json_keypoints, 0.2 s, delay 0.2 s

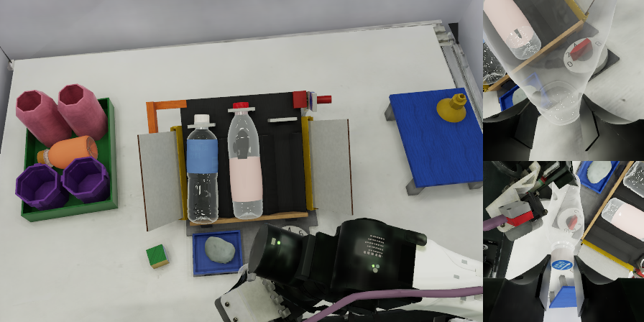R 128 -39 229, 12 28 -95, 89 39 23, 29. L 146 14 71, 88 -44 -17, -47 -80 -37, 51. Camera 5 46 888, 43 -3 -90, -10 -99 -2
{"right": {"points": [113.1, -72.4, 343.7, 105.5, -48.6, 223.7, 149.6, -29.4, 234.9]}, "left": {"points": [40.3, 67.0, 90.7, 129.4, -14.6, 57.8, 162.9, 42.7, 83.9]}}

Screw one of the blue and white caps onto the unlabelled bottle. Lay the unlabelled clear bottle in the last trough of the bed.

{"right": {"points": [116.1, -68.6, 339.8, 119.1, -36.0, 223.9, 138.9, -34.4, 226.6]}, "left": {"points": [40.3, 66.8, 91.1, 138.9, 1.5, 65.5, 153.4, 26.2, 76.8]}}
